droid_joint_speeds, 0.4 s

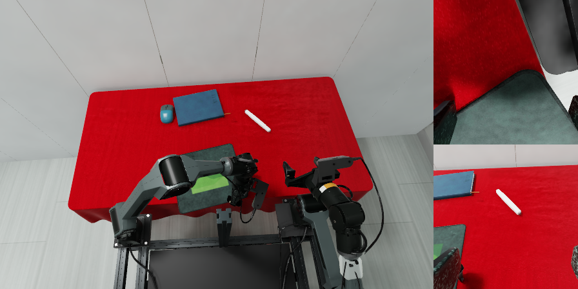R joints 3 -1 -27 6 62 -1, 107 -276 244, 87 12 -47, 9 -99 -9, 100. L joints -74 127 -89 1 58 44, 109 -95 15, 1 -2 -100, -87 49 -2, 100. Camera -185 8 992, 46 -3 -89, -10 -100 -2

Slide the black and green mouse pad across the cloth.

[0.00, 0.00, 0.00, 0.00, 0.00, 0.00, 0.00, 0.15, -0.31, 0.59, 0.03, -0.30, 0.24, 0.00]
